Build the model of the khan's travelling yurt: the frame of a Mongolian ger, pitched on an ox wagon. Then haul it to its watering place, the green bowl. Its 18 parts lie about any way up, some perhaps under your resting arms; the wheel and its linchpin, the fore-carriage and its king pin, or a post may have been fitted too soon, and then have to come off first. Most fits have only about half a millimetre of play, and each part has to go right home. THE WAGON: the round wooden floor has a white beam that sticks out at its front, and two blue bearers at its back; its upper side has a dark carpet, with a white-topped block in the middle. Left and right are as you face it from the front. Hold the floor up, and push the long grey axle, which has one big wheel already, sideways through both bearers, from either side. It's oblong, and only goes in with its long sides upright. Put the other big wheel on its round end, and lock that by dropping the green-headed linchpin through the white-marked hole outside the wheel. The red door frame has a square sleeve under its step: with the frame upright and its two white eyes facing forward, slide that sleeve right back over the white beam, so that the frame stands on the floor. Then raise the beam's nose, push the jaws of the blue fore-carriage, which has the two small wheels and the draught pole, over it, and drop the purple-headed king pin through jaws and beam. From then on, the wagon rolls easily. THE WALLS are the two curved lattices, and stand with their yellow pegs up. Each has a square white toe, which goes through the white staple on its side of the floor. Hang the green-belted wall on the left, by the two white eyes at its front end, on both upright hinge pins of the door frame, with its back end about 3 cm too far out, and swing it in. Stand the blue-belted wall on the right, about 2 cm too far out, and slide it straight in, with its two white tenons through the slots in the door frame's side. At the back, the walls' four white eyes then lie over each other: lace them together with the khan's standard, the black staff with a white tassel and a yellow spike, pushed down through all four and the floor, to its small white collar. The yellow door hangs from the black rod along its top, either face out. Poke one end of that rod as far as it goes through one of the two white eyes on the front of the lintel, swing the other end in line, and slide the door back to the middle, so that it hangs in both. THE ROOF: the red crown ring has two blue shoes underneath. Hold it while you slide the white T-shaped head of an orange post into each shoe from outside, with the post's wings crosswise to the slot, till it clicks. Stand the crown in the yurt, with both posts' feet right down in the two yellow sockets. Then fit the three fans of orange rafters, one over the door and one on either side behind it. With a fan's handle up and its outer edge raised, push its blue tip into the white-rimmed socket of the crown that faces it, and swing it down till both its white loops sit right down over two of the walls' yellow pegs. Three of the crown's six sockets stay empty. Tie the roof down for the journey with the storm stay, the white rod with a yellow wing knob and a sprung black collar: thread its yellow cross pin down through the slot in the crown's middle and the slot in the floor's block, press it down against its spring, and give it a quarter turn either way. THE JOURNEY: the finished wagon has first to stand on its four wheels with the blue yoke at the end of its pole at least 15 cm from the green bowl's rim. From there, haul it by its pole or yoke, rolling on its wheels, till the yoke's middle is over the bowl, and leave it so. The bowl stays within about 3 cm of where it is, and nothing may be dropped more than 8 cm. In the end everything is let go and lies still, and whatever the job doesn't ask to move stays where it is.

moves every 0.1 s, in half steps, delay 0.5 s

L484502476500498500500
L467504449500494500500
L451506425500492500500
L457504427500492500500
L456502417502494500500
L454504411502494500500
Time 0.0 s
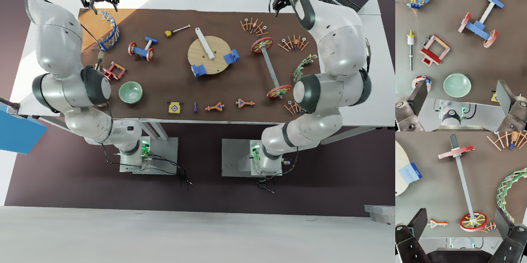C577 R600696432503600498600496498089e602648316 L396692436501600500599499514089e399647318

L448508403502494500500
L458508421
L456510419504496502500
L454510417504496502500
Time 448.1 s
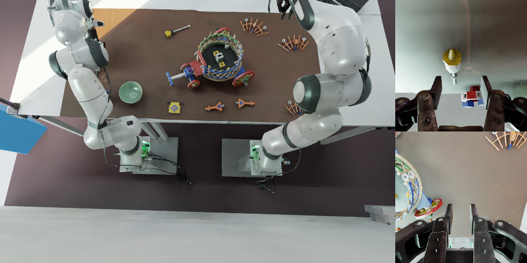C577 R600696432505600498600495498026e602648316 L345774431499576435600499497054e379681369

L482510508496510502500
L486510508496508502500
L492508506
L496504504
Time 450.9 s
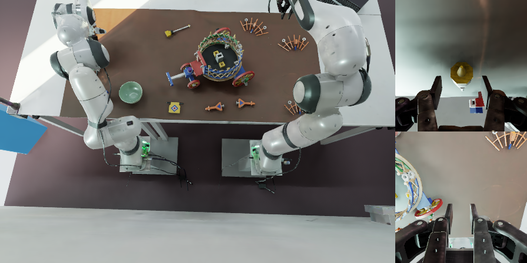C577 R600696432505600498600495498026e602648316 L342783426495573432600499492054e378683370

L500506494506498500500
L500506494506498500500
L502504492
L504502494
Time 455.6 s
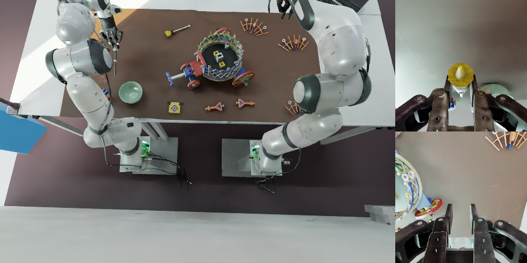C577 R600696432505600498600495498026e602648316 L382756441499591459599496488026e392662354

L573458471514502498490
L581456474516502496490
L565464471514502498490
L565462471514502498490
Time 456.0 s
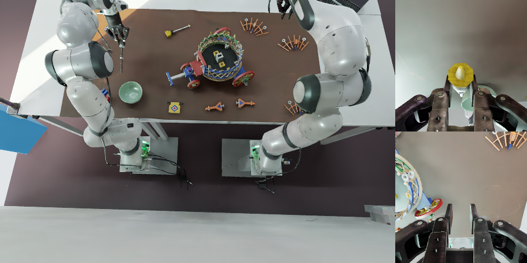C577 R600696432505600498600495498026e602648316 L393751442499594466599496487026e395659349

L569460471516502498490
L579456472518502498490
L563464469514500498490
L567464467514500500490
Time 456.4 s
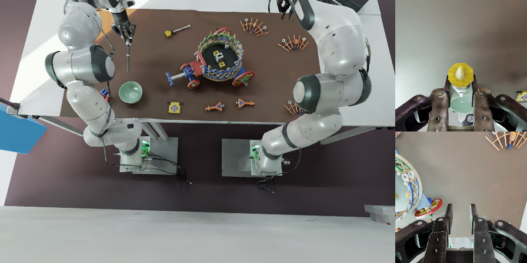C577 R600696432505600498600495498026e602648316 L404745442500596472599495485026e398656344

L569462469514500498490
L577460472516502498490
L561468471514502498490
L563466469514502498490
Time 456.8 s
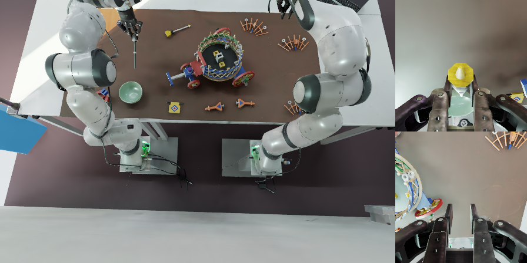C577 R600696432505600498600495498026e602648316 L415739443502598479599495484026e400654339

L567464469516502498490
L575460471516502498490
L559468471514500500490
L561466469514500500490
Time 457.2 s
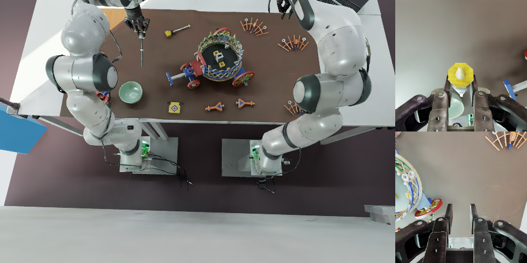C577 R600696432505600498600495498026e602648316 L426734443503599485598495483026e402652335

L565464471514502498490
L573460473516502498490
L559468473514502498490
L561466473514502498490
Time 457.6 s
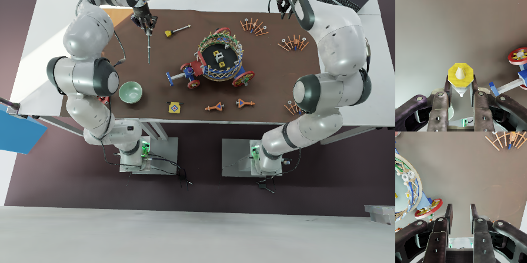C577 R600696432505600498600495498026e602648316 L437729443504600492598495482026e404651332

L563464475516502498490
L572458477516502498490
L558466477514502500490
L560462479514502500490
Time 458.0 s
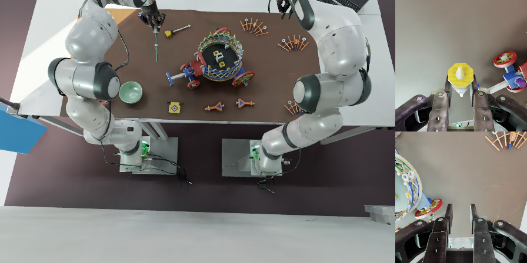C577 R600696432505600498600495498026e602648316 L449723442505600499598495481026e406650329

L562460483516502500490
L568454487518502500490
L552462487516502502490
L554462487516502504490
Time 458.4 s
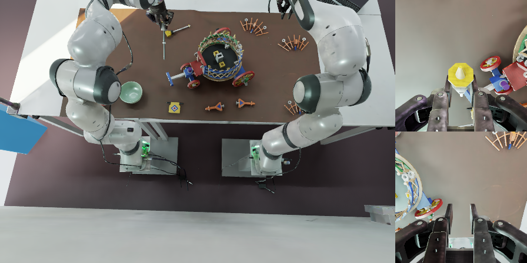C577 R600696432505600498600495498026e602648316 L459719441507600505598494480026e408649327

L556462491518502504490
L568458493520502504490
L554464493518502504490
L558466495518502504490
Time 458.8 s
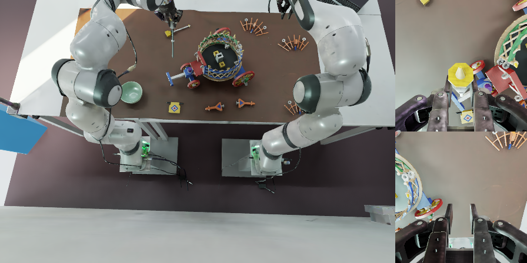C577 R600696432505600498600495498026e602648316 L471714440510599511597492479026e409649326

L562466499518502504490
L574464501520502504490
L562472501516502504490
L568472501516504502490
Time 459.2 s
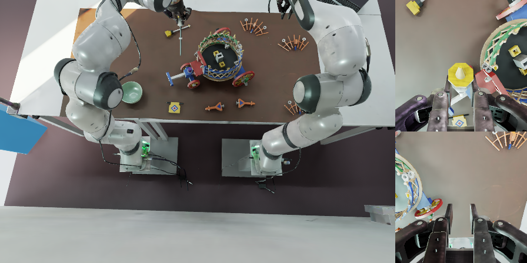C577 R600696432505600498600495498026e602648316 L482708439511598518597493478026e411649325

L570472503518504502490
L580468506520504500490
L566474503516504502490
L570474501516504502490
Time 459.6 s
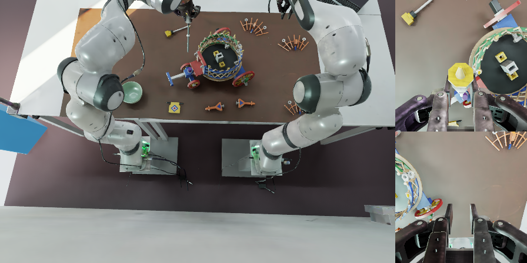C577 R600696432505600498600495498026e602648316 L491704439511596525597494477026e412650325

L574472503518504502490
L586468504522504500490
L572474501518502500490
L576476500518504500490
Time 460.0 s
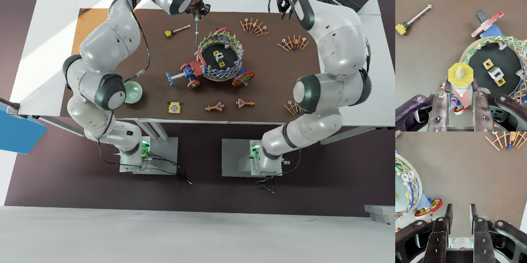C577 R600696432505600498600495498026e602648316 L502700439513594531597494476026e414651328

L578476502520504502490
L588474502524504500490
L574478499520504500490
L580480498520504500490
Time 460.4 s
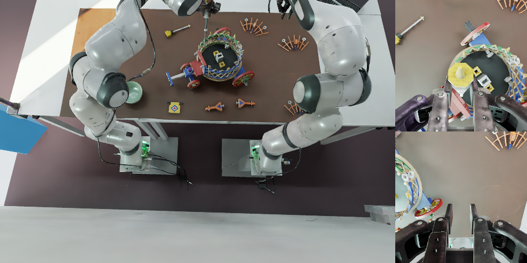C577 R600696432505600498600495498026e602648316 L513696439515591538597495475026e417652331

L582480498522504500490
L594478498524504500490
L578482496520504500490
L582488494522506500490
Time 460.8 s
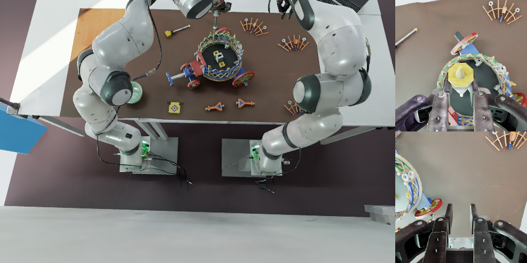C577 R600696432505600498600495498026e602648316 L524694439516588545596496474026e421654334

L582490494524506498490
L582490494526504499490
L572490491522504500490
L562496491520504500490
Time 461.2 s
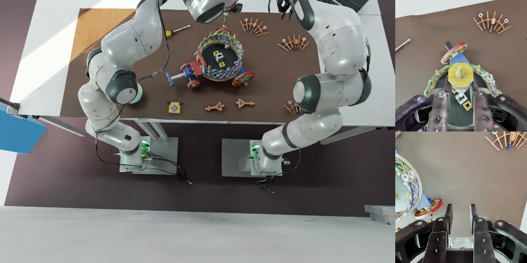C577 R600696432505600498600495498026e602648316 L536692438517584552596497473026e426657337

L550498495518504500490
L540500499518504500490
L532500499516504502490
L528498497514502502490
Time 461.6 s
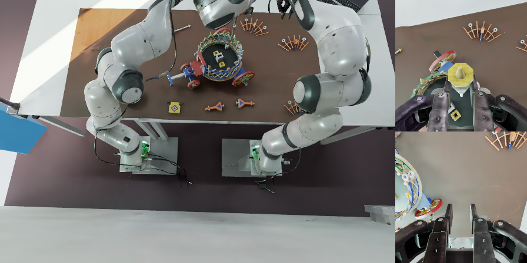C577 R600696432505600498600495498026e602648316 L547693437519578559596498471026e431660339

L524494494514502502490
L524492494514502502490
L522492494514504502490
L522492496514504502490
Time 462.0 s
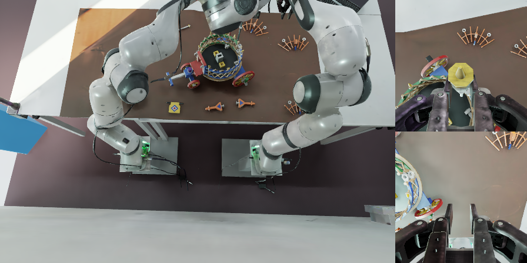C577 R600696432505600498600495498026e602648316 L554695436520575563596499470026e435663340

L518492496512504502490
L512490498512502502490
L508486498510502502490
L506484498510502502490
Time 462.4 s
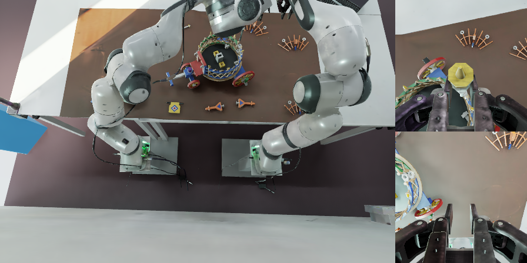C577 R600696432505600498600495498026e602648316 L557696435520574564596499471026e436664340

L506484498510502502490
L506484498510504502490
L504488496508502502490
L502490496
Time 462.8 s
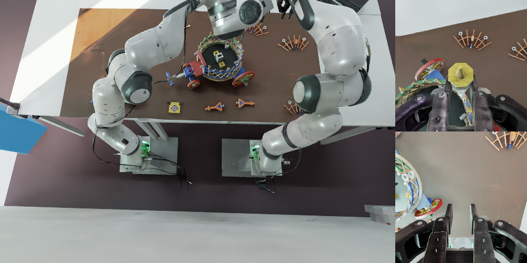C577 R600696432505600498600495498026e602648316 L558697435521573565596499470026e437664340

L498494498
L494494500
L494498500
L492498500
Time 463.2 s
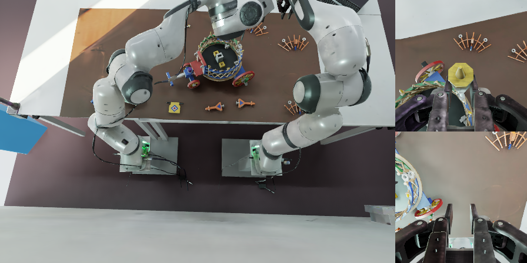C577 R600696432505600498600495498026e602648316 L559696435521571567595501469026e437664340

L494498498
L494498498
L496500498
L496502498
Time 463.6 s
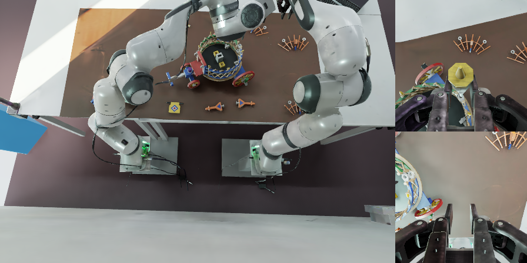C577 R600696432505600498600495498026e602648316 L560696435521570568595501469026e438664339

L496504498
L496504498
L496520498
L498534498502502500490
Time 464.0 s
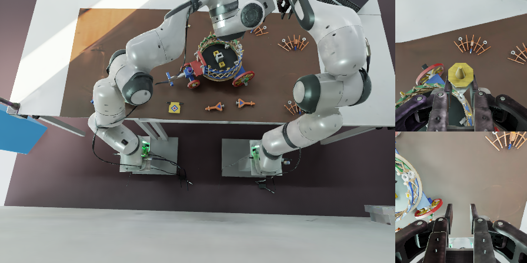C577 R600696432505600498600495498026e602648316 L559695435521570568595501469026e438664339

L498538498
L498538498
L496532498
L496524498
L496518498504500496490
L496516498
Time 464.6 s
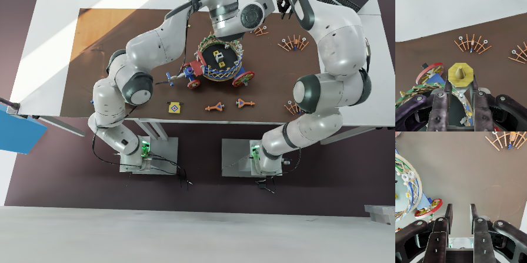C577 R600696432505600498600495498026e602648316 L559699435521570568595502469026e438664339

L496518498
L496520498
L498514498
L498508498
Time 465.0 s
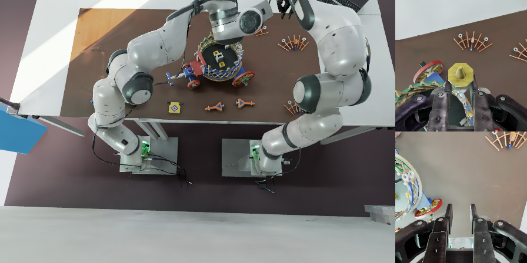C577 R600696432505600498600495498026e602648316 L559703435521570569595502469026e437664339

hold
hold
hold
hold
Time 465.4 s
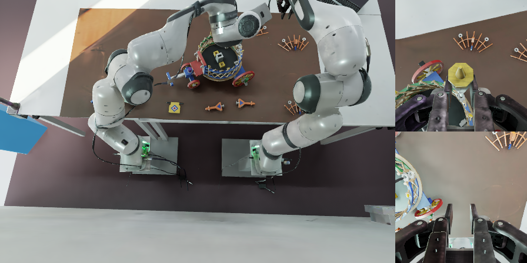C577 R600696432505600498600495498026e602648316 L559705435521569569595501470026e437664339

hold
hold
hold
hold
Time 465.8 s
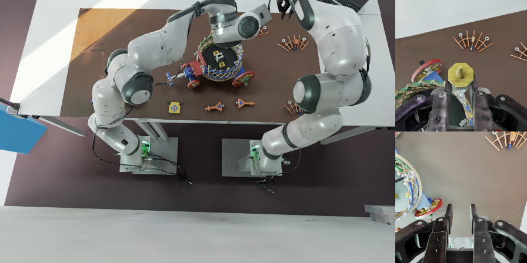C577 R600696432505600498600495498026e602648316 L559705435521569569595501470026e437664339

hold
hold
hold
L502502500
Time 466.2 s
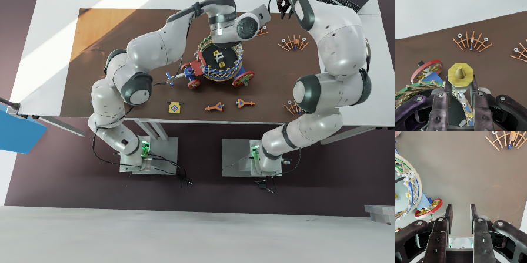C577 R600696432505600498600495498026e602648316 L559705435522568570595501469026e436663339

L502504500
L502508500500498502490
L502510500
L502512500
L504516500
L504516500
L504518500
